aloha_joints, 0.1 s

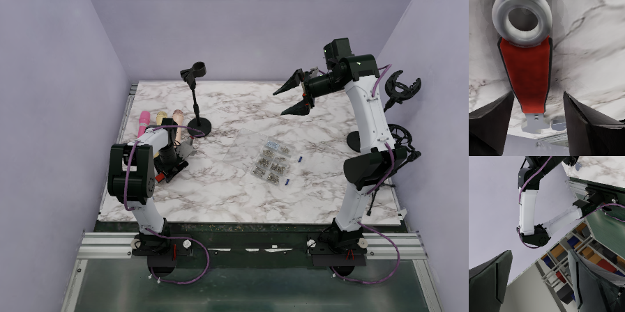R joints 11 112 133 -86 -56 56, 332 -81 367, 8 86 -51, -49 -41 -77, 60. L joints -3 101 61 -52 -3 45, 265 328 15, -3 6 -100, -74 -67 -2, 54. Camera -186 60 936, 51 -1 -86, 0 -100 1
[-0.050, 1.767, 1.064, -0.905, -0.047, 0.792, 0.62, 0.186, 1.956, 2.329, -1.504, -0.983, 0.983, 0.69]

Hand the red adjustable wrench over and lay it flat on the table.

[-0.048, 1.771, 1.060, -0.935, -0.036, 0.786, 0.63, 0.187, 1.959, 2.330, -1.503, -0.980, 0.988, 0.70]
